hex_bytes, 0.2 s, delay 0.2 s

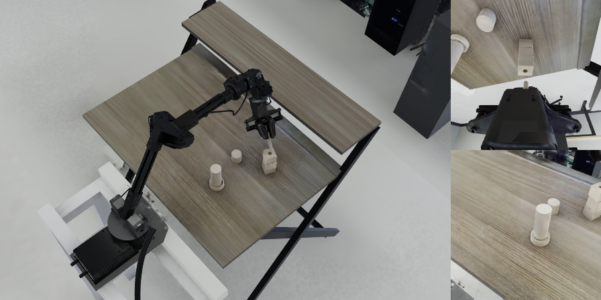R 103 1134 778, 24 82 -52, 93 -2 38, 7. Camera 1283, -1 84 54, 100 1 0

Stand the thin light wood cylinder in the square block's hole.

82A7F984E80F82D7FEFFF
